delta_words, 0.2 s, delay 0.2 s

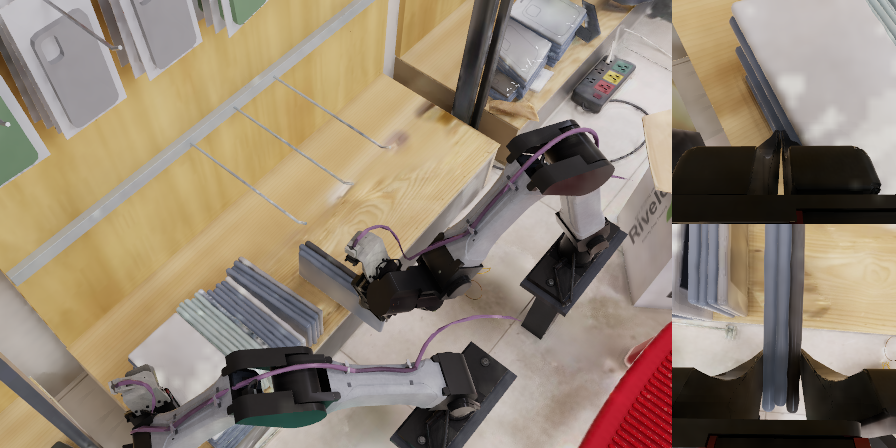R 57 1155 581, -61 65 45, 58 -2 81, 34. L -299 1210 396, -22 48 85, 92 -19 35, 0. Camera 1274, 0 84 54, 100 0 0

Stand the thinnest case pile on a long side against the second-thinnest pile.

R left 48 down 12 away 16 tipnear 13 cw 4 tipleft 5 close 34 L right 0 tipaway 0
